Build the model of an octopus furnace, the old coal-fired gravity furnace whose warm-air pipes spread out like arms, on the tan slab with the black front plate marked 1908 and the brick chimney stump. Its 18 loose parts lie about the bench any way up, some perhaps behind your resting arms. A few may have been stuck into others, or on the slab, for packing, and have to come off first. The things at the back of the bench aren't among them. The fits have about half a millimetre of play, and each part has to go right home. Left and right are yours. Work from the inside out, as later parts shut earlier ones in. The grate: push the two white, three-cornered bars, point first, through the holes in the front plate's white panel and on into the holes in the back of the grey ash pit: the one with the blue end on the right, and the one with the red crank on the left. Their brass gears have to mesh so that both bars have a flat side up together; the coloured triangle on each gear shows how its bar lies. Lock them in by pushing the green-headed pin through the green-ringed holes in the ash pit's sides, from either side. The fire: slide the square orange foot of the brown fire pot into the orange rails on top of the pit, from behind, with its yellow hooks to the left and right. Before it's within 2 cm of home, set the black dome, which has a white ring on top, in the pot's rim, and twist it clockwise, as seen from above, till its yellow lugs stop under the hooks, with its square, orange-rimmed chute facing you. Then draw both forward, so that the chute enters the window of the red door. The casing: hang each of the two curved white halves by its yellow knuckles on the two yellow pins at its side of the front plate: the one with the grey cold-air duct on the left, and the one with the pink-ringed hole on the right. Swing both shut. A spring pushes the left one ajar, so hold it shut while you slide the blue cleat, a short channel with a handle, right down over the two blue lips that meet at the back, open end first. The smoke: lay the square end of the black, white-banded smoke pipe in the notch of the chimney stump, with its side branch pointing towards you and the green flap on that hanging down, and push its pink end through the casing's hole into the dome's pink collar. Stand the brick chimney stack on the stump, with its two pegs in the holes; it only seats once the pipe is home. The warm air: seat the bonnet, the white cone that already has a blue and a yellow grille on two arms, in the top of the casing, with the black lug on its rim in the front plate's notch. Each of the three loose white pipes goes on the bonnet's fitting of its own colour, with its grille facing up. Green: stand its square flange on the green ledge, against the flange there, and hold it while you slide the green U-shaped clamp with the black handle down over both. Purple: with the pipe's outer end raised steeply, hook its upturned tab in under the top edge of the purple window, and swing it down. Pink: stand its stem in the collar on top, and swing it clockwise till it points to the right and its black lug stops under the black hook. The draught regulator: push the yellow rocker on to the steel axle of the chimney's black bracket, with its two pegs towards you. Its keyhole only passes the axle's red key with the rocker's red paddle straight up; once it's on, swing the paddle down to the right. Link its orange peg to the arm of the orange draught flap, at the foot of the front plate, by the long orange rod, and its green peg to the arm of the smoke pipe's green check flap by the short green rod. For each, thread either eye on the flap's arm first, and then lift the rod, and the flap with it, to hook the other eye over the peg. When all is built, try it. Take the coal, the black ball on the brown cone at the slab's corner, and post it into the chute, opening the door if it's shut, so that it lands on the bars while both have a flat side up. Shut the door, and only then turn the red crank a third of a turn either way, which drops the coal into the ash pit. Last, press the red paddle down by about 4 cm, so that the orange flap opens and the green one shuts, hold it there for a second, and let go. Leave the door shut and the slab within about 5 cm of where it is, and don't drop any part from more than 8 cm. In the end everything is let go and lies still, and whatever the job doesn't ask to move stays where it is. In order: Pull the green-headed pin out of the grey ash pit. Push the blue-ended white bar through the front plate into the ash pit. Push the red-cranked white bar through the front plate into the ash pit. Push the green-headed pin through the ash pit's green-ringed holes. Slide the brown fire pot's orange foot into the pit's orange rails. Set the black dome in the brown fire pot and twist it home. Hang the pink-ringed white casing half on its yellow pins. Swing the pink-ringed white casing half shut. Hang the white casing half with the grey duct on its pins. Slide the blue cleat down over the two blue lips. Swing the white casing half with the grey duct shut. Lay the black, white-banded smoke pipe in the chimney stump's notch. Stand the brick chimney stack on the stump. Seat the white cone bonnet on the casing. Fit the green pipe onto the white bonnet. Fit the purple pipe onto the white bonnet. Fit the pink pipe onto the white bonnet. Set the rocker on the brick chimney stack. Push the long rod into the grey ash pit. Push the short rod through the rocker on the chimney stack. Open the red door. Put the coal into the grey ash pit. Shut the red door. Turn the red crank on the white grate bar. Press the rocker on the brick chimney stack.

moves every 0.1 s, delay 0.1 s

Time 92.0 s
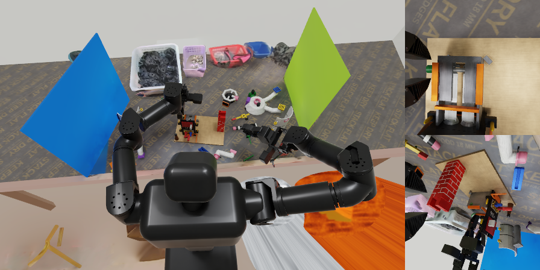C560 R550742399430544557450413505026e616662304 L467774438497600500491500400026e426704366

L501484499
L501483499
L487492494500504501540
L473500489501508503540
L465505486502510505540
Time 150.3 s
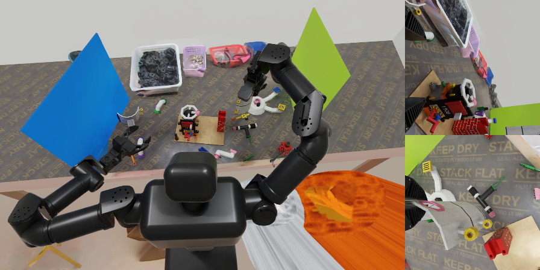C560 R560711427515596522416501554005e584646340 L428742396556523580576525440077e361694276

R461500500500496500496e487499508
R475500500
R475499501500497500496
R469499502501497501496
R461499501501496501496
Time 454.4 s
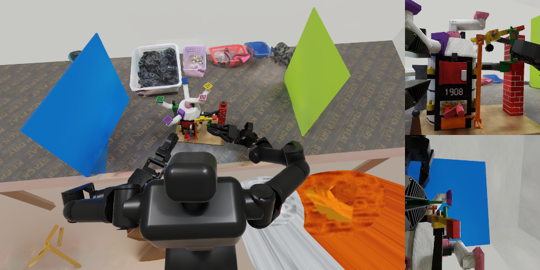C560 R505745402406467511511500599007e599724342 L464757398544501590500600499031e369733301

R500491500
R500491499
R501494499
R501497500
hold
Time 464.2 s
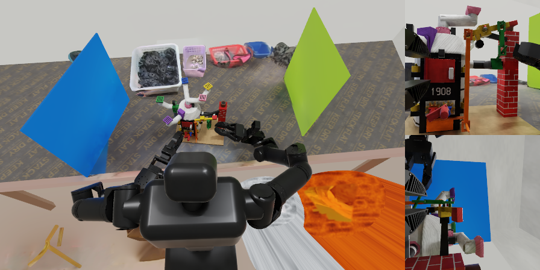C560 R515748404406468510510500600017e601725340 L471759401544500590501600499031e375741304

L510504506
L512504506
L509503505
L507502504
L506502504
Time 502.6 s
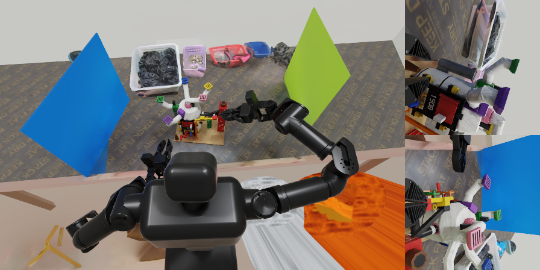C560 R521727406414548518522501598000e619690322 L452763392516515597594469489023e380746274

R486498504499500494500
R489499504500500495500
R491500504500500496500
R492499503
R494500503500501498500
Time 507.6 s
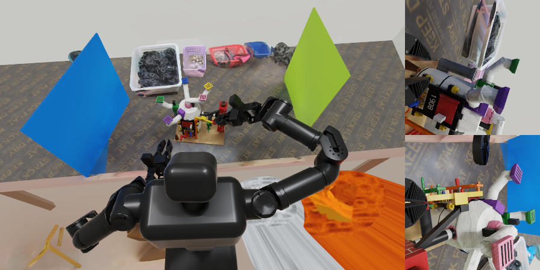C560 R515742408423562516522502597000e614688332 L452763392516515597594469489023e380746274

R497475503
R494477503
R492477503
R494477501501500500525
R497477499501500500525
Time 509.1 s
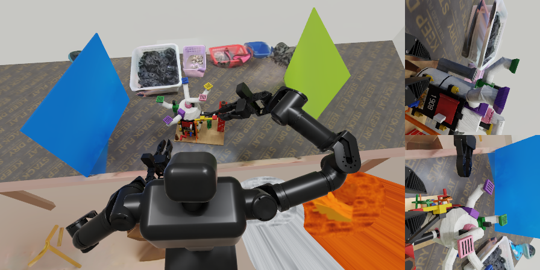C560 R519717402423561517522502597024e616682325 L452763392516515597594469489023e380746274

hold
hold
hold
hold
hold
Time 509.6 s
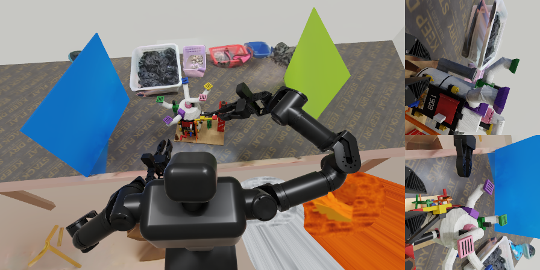C560 R519717402423561517522502597024e616682325 L452763392516515597594469489023e380746274

hold
hold
hold
hold
hold
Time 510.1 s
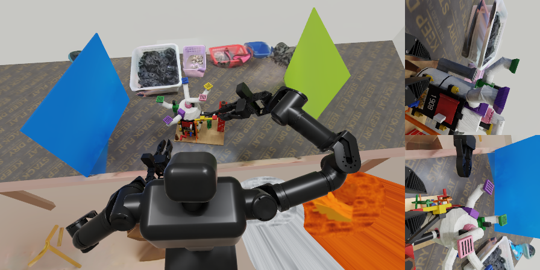C560 R519717402423561517522502597024e616682325 L452763392516515597594469489023e380746274

done
